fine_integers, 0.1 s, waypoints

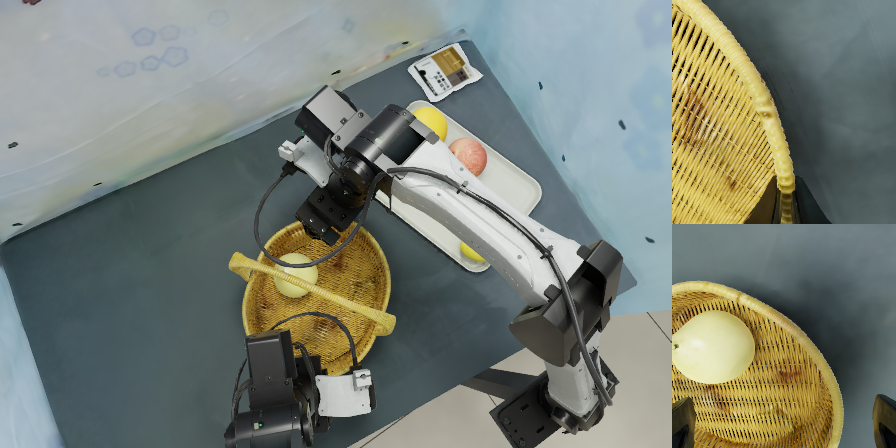R 441 -71 155, 10 31 -95, 35 -90 -26, 87. L 243 78 77, 1 -30 -96, -89 42 -14, 7. Camera 275 23 841, 20 -13 -97, -55 -84 0
44141,-7148,15501,-27979,-4852,-2170,8726,24256,7766,7730,15653,-25242,3937,679

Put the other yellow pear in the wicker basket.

45618,-19039,13883,-28024,-12738,-3651,8634,24256,7734,7747,15780,-25268,3862,142
